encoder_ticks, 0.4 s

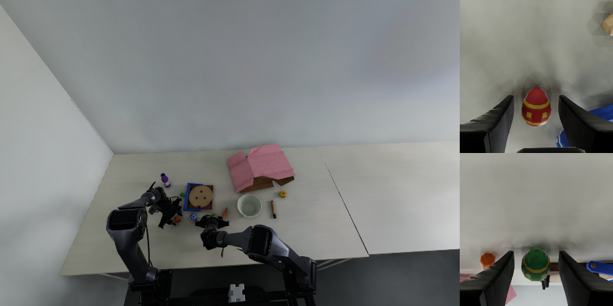R joints 74 128 -76 -57 44 -64, 276 67 17, 64 -2 -77, 4 100 0, 48. L joints 1 110 -55 -17 48 -49, 280 261 20, -12 -23 -97, 89 -45 0, 49. Camera -76 10 987, 64 -4 -77, -4 -100 2
2885,3509,1181,1395,2553,1319,48,2054,3301,1426,1854,2593,1488,49

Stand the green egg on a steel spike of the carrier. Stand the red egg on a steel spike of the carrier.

2884,3510,1181,1385,2553,1328,43,2051,3299,1435,1854,2581,1494,43
